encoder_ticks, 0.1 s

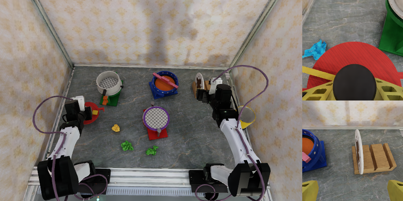R joints 1 72 55 -15 0 0, 399 -294 232, 85 2 -52, 2 -100 0, 72. L joints 16 69 35 -11 0 3, 330 373 105, 69 14 -71, 20 -98 0, 34. Camera -108 11 995, 50 -1 -87, 1 -100 2
2064,2867,2677,1883,2053,2050,72,2232,2831,2449,1922,2050,2084,34

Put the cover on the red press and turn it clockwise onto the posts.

2064,2867,2677,1883,2053,2050,73,2177,2782,2507,1815,2053,2086,16
